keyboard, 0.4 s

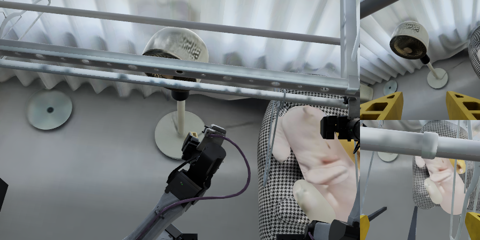R 458 1127 519, 1 88 48, 100 -1 0, 94. L 63 1190 509, 7 50 86, 91 32 -26, 41. Camera 1445, 0 90 43, 100 0 0

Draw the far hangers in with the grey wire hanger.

L> d42 f14 s17 i9 e2 l6 x1
